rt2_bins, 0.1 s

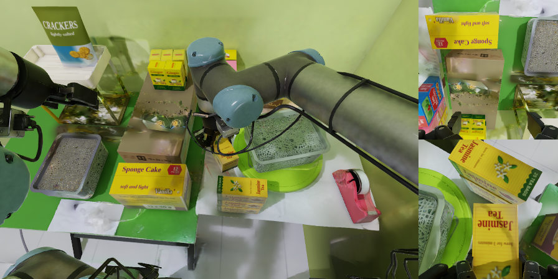R 409 44 200, -11 -10 -99, -46 89 -4, 52. L 375 360 419, 45 0 -89, 0 100 0, 87. Camera 73 37 771, 53 6 -85, 5 -100 -4

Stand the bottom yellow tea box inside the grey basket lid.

0 128 128 133 129 128 132 105 128 128 128 128 128 128 1
